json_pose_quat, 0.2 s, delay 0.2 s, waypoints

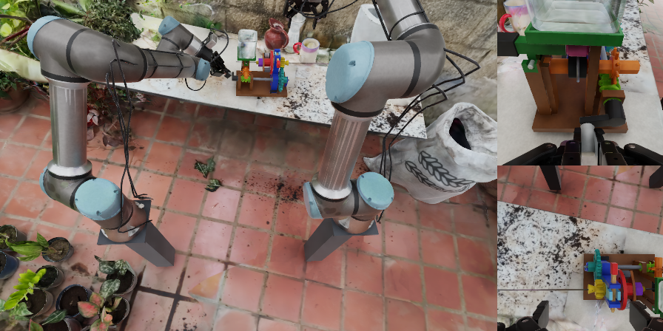R 593 -240 313, 0 3 -100, 2 100 3, 87. L 619 39 78, -2 -68 -73, -100 2 1, 17. Camera -341 3 944, 49 -4 -87, -4 -100 2
{"right": {"position": [0.593, -0.240, 0.313], "rotation": [0.003, -0.009, -1.000, -0.017], "gripper": 0.087}, "left": {"position": [0.619, 0.039, 0.078], "rotation": [0.267, 0.653, -0.662, 0.253], "gripper": 0.017}}

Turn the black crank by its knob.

{"right": {"position": [0.593, -0.241, 0.313], "gripper": 0.088}, "left": {"position": [0.620, 0.038, 0.083], "rotation": [0.267, 0.652, -0.663, 0.255], "gripper": 0.000}}
